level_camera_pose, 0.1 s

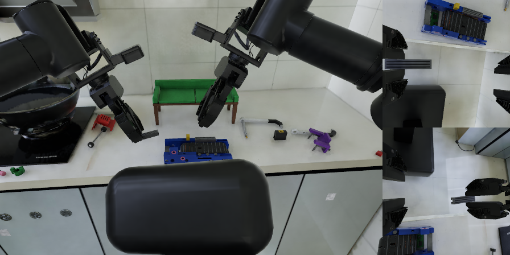R 28 321 519, -48 85 -19, -8 17 98, 28. L -141 366 519, 46 89 -6, 15 -14 -98, 16. Camera 562, 0 55 83, 100 0 0
R507580380452585481492517598028 L465591380546589494515486402016

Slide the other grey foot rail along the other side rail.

L474591378548588492512485402000
